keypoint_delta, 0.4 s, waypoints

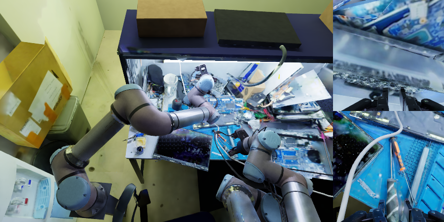R 373 927 343, -10 97 22, 90 0 44, 35. L 283 897 850, 21 61 76, -96 0 27, 21. Camera 992, 2 84 54, 100 -2 0

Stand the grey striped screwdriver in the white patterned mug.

R500500500504500502496500498 L498497498496499502505499499
